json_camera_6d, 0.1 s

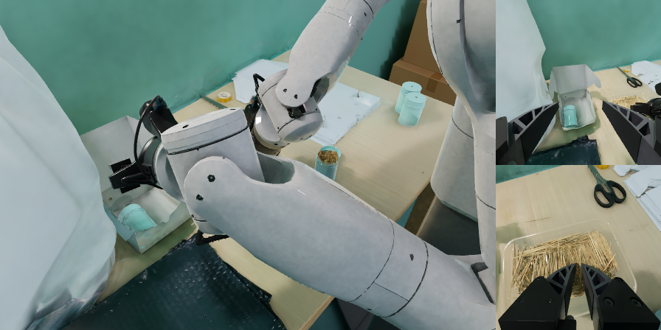R 9 -3 855, -25 34 91, 89 -28 35, 9. L -142 -10 589, -44 -6 89, 84 -37 40, 80. Camera 616, 0 -73 -68
{"right": {"position": [0.009, -0.003, 0.855], "rotation": [-0.376, -0.896, 0.235, 0.893, -0.283, 0.349], "gripper": 0.009}, "left": {"position": [-0.142, -0.010, 0.589], "rotation": [-0.304, -0.929, -0.212, 0.842, -0.366, 0.395], "gripper": 0.080}}

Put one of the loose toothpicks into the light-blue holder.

{"right": {"position": [0.009, -0.002, 0.856], "rotation": [-0.378, -0.895, 0.237, 0.893, -0.285, 0.348], "gripper": 0.008}, "left": {"position": [-0.142, -0.010, 0.589], "rotation": [-0.304, -0.929, -0.212, 0.842, -0.366, 0.395], "gripper": 0.080}}
